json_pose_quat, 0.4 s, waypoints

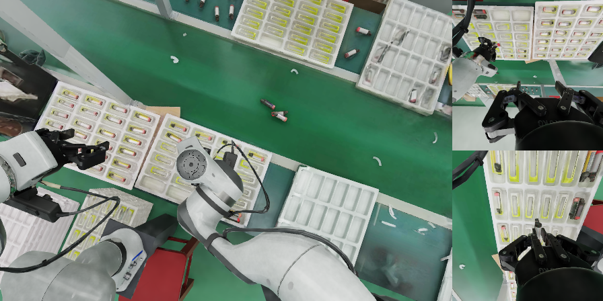R 389 181 94, 3 5 -100, -100 -5 -3, 18. L 350 417 398, 48 -1 -88, -1 100 -2, 88. Camera 367 76 930, 13 6 -99, 36 -93 -1
{"right": {"position": [0.389, 0.181, 0.094], "rotation": [0.028, -0.724, 0.690, 0.005], "gripper": 0.018}, "left": {"position": [0.350, 0.417, 0.398], "rotation": [0.247, -0.009, 0.969, -0.006], "gripper": 0.088}}

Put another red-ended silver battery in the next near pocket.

{"right": {"position": [0.288, 0.222, 0.086], "rotation": [0.015, -0.709, 0.705, 0.014], "gripper": 0.000}}
